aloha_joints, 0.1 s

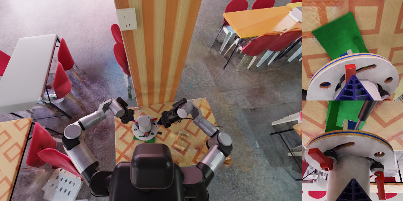R joints -62 -59 43 -97 -104 73 36, 381 -64 312, -4 55 -83, -99 -13 -4, 0. L joints -90 66 -81 -94 104 64 -13, 428 134 282, 10 -23 -97, 81 -55 22, 0. Camera 37 -32 1314, 48 2 -88, 0 -100 -2
[-1.579, 1.152, -1.417, -1.644, 1.808, 1.112, -0.224, 0.00, -1.082, -1.025, 0.744, -1.688, -1.815, 1.273, 0.637, 0.00]

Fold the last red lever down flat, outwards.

[-1.579, 1.152, -1.417, -1.644, 1.808, 1.112, -0.224, 0.00, -1.038, -1.041, 0.719, -1.739, -1.844, 1.229, 0.680, 0.00]
